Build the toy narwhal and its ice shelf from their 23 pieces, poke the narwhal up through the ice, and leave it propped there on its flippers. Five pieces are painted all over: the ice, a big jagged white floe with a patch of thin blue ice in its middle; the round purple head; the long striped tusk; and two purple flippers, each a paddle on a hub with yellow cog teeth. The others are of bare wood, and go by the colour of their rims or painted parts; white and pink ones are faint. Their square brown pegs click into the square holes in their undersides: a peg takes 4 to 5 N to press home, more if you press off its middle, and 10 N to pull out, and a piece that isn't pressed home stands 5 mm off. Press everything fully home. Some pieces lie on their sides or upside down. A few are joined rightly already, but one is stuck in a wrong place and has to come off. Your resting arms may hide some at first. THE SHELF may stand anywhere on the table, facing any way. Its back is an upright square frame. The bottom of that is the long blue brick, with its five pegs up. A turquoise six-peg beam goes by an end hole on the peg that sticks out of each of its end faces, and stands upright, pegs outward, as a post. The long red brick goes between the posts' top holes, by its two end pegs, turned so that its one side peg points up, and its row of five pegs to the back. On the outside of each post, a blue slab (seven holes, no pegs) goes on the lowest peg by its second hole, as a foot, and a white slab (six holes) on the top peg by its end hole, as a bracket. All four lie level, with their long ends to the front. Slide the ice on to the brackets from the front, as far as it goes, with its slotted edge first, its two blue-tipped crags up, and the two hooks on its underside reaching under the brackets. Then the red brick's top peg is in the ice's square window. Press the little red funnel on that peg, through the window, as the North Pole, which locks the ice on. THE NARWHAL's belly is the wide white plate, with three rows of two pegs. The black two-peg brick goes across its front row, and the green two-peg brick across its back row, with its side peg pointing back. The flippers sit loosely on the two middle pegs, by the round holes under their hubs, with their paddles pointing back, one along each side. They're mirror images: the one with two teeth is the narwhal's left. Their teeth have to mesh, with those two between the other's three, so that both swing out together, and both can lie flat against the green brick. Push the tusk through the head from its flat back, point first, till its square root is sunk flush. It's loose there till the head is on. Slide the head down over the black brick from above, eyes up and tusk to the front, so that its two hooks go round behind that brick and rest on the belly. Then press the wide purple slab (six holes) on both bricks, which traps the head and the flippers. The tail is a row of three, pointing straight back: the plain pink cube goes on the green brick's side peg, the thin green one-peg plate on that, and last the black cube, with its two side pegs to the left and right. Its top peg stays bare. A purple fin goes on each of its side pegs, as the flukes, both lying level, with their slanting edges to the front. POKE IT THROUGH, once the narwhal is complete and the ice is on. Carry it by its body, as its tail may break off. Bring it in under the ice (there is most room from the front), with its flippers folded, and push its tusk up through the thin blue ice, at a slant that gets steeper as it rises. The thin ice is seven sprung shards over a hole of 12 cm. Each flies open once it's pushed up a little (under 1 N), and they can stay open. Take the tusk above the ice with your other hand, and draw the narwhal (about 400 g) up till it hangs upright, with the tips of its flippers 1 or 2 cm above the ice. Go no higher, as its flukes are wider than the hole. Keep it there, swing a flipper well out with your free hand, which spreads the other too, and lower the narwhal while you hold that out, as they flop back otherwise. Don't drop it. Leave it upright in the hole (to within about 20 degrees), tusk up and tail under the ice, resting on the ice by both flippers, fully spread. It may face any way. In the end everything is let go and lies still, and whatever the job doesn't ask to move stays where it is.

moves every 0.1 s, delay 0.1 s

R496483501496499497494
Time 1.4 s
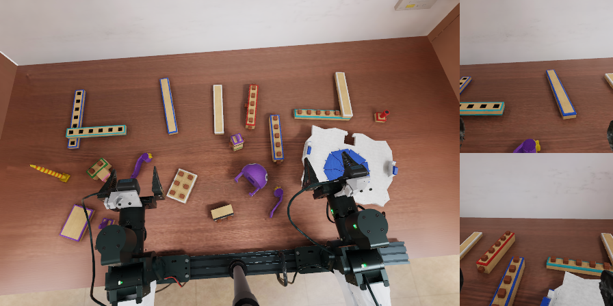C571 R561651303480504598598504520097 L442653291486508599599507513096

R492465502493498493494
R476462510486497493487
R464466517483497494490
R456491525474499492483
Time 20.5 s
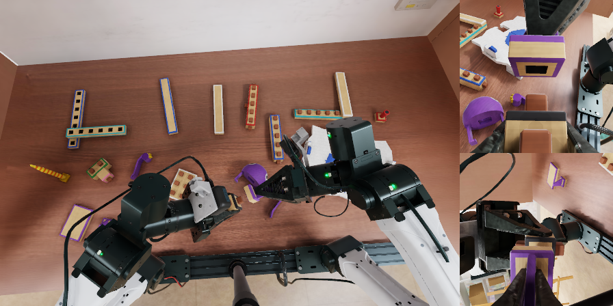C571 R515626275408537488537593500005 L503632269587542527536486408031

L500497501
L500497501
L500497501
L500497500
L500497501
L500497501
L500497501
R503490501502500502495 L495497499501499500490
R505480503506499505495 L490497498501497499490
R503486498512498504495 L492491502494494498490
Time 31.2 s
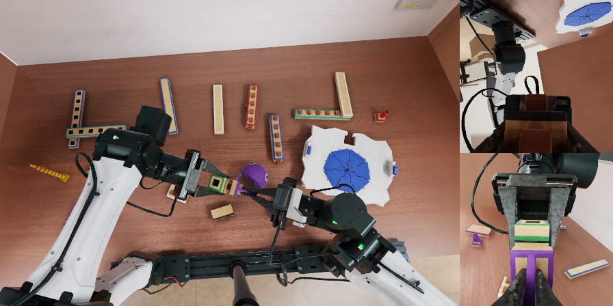C571 R508631276404503528526480594005 L497635281587546483528481594031

hold
hold
hold
hold
hold
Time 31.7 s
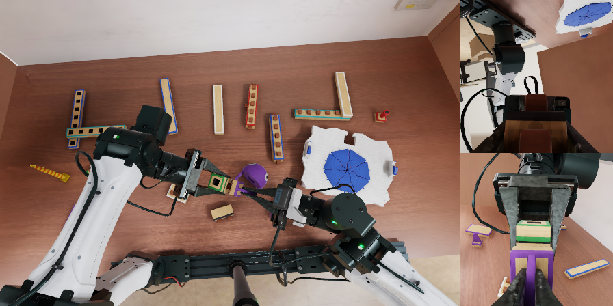C571 R508631276404503528526480594005 L497635282587546483528481594031

hold
hold
hold
L500501500
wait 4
L500500500
hold
L502500499500501500490
L503500497
L503499497500502500490
L503499497
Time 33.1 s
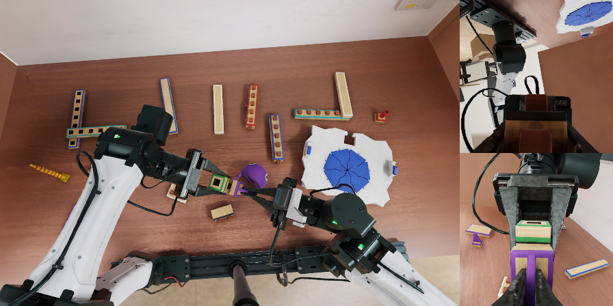C571 R508631276404503528526480594005 L498635281587546483529481594031

L503499497
L504499497500502499490
L504498497
L504498497
L504498497
L504498497
L504498497
L504498497
L504498497
L503498497
L503498497
L503498498
L504498498
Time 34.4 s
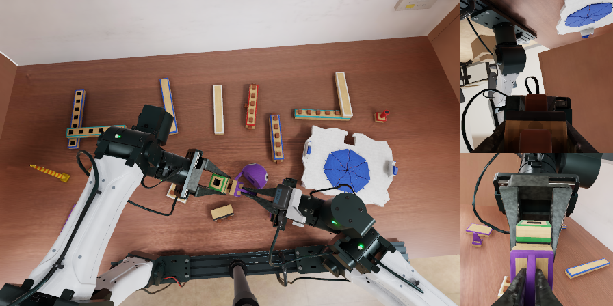C571 R508631276404503528526480594005 L498635281587547483529480594031

L504498498
L503498497
L503498497
R499504500499501500495 L505492495499501496490
R499508501499502500495 L508486493499501494490
R499510502498503500495 L509482491498501492490
R499512502497502498495 L511478489498502490490
R499512501496502498495 L511478488498502490490
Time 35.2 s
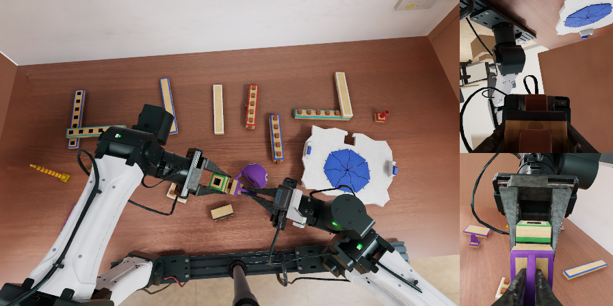C571 R508632276404502528527479594005 L499635281587546482530481594031

R499511502497502498495 L507480491499501491490
R499509502497502498495 L505485494500500494490
R500507502498502498495 L503489495500500495490
R500506502 L502492496500500496490
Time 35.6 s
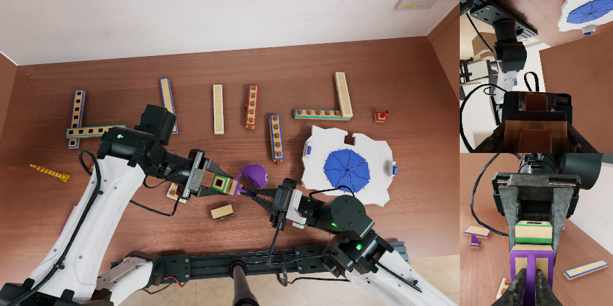C571 R508632276404502529528479594005 L499635281587546481530481594031

R500505501499501499495 L500494498500500498490
R500503501 L499497499501500499490
R500502501 L498499501
R500501501499501500495 L497501502502499501490
L497502502
L497502502
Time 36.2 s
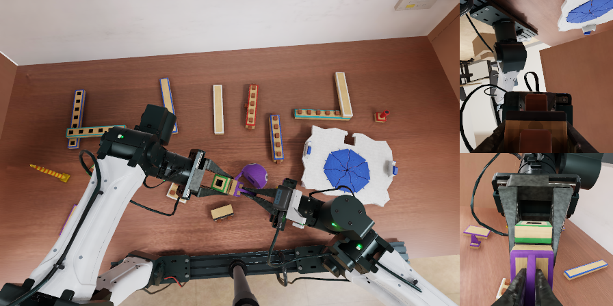C571 R508632276404502529528479594005 L499635281587546481530480593031

L497502501
L497502501
L497502501
L497502501
L497502501
L497502501
L498502500
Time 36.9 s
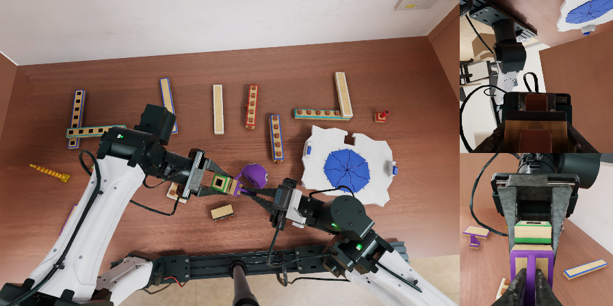C571 R508632276404502529528480594005 L499635281587546482530480593031

L498502500
L498502499
L498502499
L498502499
L498501499
L498502499
L498501499
L498501499
L499501499
R498504501500500499495 L503493495499501498490
R497508502501500498495 L508485492499501494490
R497509502 L508485492500501494490
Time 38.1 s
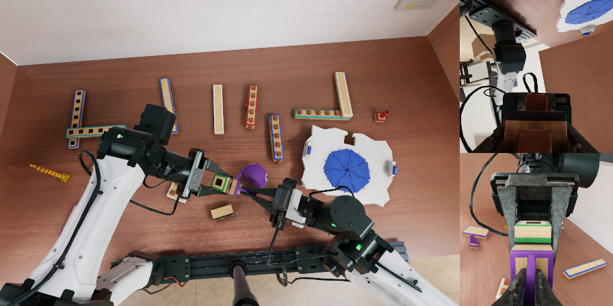C571 R508632277405501530529480594005 L499635281587546482530480593031

R497511502500500497495 L509481490499501492490
R497514502499500496495 L509478487498502491490
R498514502499500496495 L508479488498502491490
R498514502499500496495 L508479489498502490490
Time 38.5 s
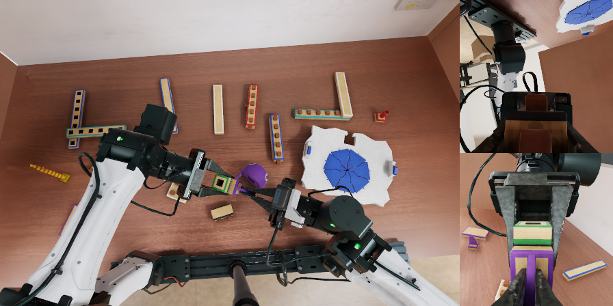C571 R507632277404501529529480594005 L499634281587547483530479593031

R499511502499500497495 L507483492498501491490
R499509502 L505487494498501493490
R499507502500500498495 L504490495498501494490
R499506502 L504492496499501495490
R499505501 L503495498499501496490
R500503501 L502497499499500497490
R500502501500500499495 L501499500499500498490
R500500501 L500501501
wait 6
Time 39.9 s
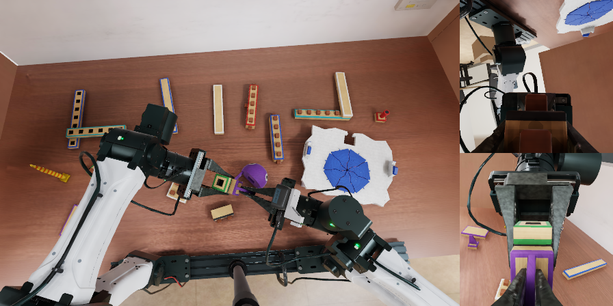C571 R507632277405502530529480594005 L500635281587547482530479593031

hold
hold
hold
R499498500 L501498499
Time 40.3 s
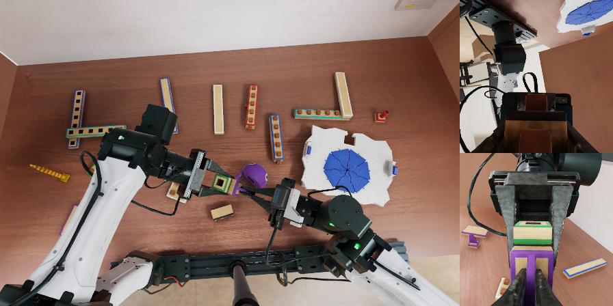C571 R507632277405502530529480594005 L500635281587546482530480593031

L501499499
hold
hold
R500498499 L501498500
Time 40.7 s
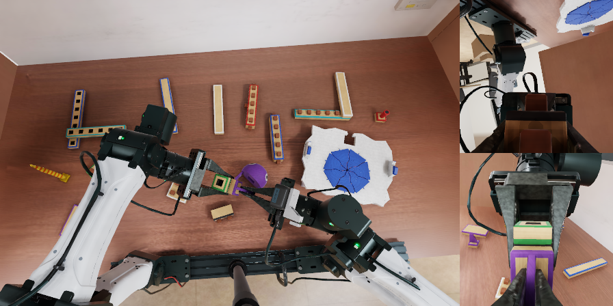C571 R507632277405502530529480594005 L499635281587546482530480593031

R500498499 L501498499
R500498500 L501498500500500500516
R500498500 L500498500500500500516
R500498500 L500498500500500500514
R501494499502500502495 L499502501
R502493499502500503495 L498504501501499504500
